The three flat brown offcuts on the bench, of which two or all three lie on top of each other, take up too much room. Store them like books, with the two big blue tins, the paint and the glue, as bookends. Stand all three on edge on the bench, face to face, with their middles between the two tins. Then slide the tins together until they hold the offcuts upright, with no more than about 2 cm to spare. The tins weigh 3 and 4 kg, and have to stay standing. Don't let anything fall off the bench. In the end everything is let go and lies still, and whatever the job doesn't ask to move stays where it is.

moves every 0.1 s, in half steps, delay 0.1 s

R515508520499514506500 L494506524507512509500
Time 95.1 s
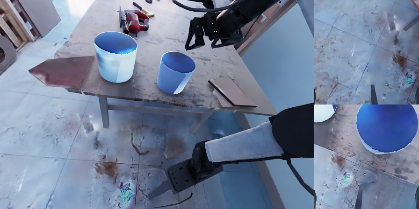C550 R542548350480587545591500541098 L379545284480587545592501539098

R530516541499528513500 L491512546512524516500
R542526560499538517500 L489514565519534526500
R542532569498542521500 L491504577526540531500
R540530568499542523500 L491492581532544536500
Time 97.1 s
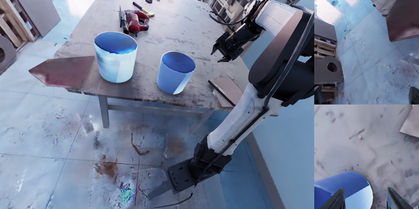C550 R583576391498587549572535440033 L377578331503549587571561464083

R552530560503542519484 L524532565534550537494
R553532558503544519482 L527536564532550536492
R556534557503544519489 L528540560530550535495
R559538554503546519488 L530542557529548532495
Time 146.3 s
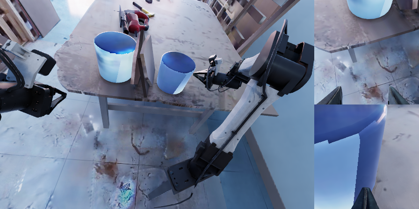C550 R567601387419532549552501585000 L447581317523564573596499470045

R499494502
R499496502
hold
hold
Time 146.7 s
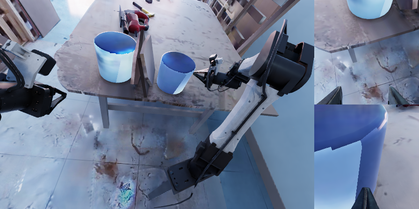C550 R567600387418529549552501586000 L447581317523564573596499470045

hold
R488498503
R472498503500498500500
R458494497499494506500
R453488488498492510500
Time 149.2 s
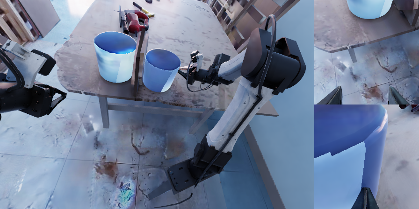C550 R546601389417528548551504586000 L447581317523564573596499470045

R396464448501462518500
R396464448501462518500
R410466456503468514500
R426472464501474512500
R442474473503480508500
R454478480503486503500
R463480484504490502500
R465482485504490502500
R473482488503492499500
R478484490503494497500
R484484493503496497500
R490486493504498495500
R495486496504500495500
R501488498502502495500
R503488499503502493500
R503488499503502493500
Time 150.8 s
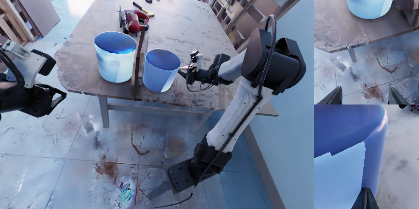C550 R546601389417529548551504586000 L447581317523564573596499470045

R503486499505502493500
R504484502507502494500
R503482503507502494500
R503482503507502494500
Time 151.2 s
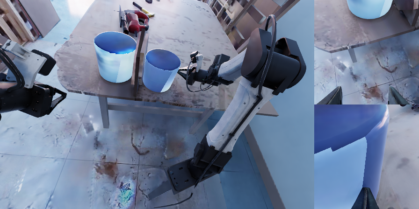C550 R546602389417529548551505586000 L447581317523564573596499470045

R503482503507502494500
R503486503506502496500
R501494503
R502504501
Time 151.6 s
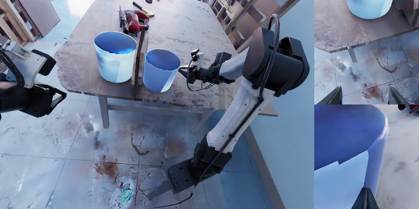C550 R546599389418529549551501586000 L447581317523564573596499470045

R502506501
R502506501
R502504501
R500504500
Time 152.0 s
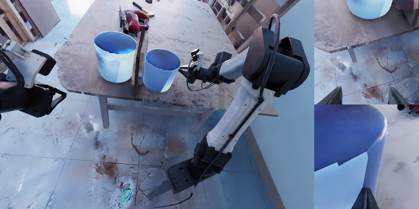C550 R546599389418529549552501586000 L447581317523564573596499470045

R501504498
hold
hold
hold
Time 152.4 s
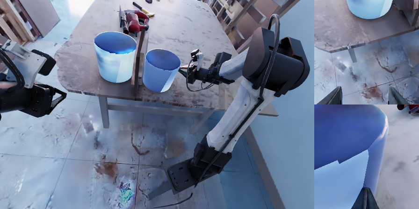C550 R546599389418529550552500585000 L447581317523564573596499470045

hold
R518500495498504499514
R533498488498506499507
R553488479498514499517
R565476472499518502511
R547474477502514501509
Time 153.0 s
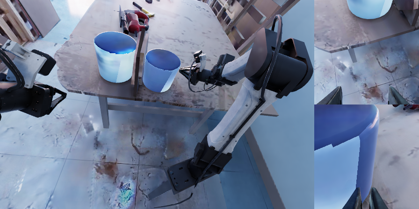C550 R553599387422530554557501582019 L447581317523564573596499470045

R546462481502518501521
R545456476499520502520
R543444477497524501516
R544436484499526502506
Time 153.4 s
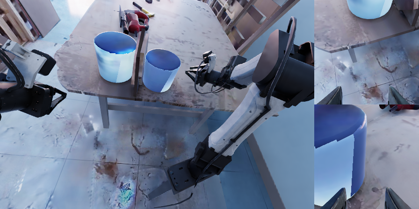C550 R560592383428529563565499576041 L447581317523564573596499470045

R526458492497518503500
R514484493494512504500
R508504497491506505500
R508508497492504503500
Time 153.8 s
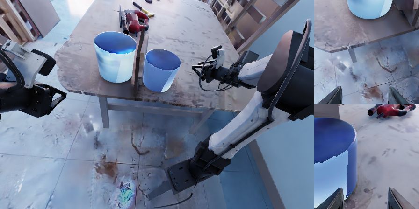C550 R562587382432529567570498571044 L447581317523564573596499470045

R507504499495504502500
R507502499495504502500
R506502501
hold
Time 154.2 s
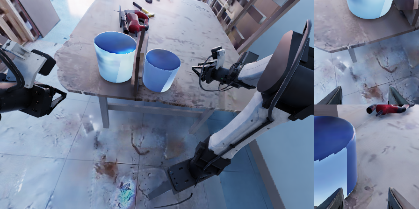C550 R563587382433530568571500571044 L447581317523564573596499470045

hold
hold
hold
R501496503
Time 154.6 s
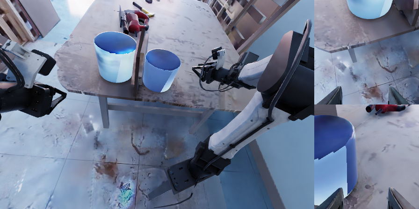C550 R563587382433530568571501570044 L447581317523564573596499470045

R501496503
R501496503
R501496503
R501496503
R501496503
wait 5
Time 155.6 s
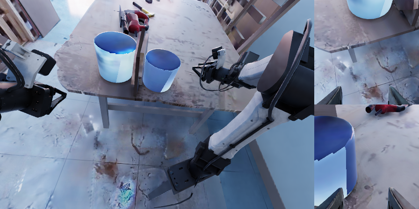C550 R563587382433530568571501570044 L447581317523564573596499470045

hold
hold
hold
hold
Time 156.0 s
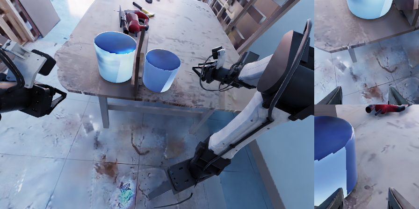C550 R563587382433530568571501570044 L447581317523564573596499470045

hold
hold
hold
hold
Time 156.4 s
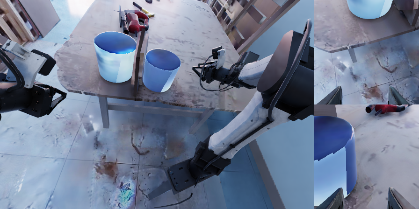C550 R563587382433530568571501570044 L447581317523564573596499470045

hold
hold
hold
hold
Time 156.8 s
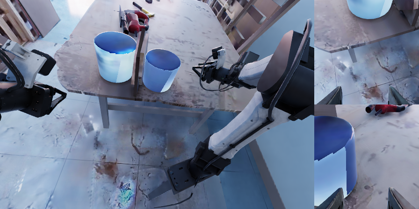C550 R563587382433530568571501570044 L447581317523564573596499470045

done
